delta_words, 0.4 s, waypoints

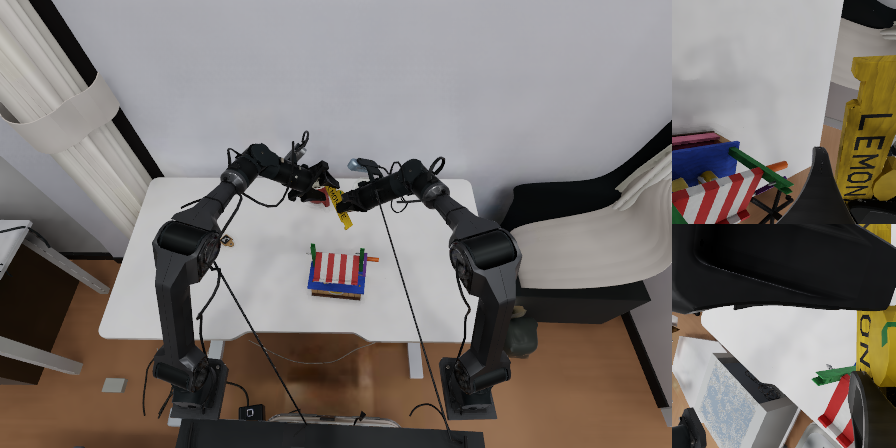R 11 781 529, -73 68 9, 65 65 39, 5. L -24 766 575, 74 66 13, 64 -75 13, 48. Camera 1090, -1 85 52, 100 1 0

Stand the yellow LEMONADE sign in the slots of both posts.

R close 5 L left 31 up 22 near 3 tipnear 1 tipleft 1 open 1
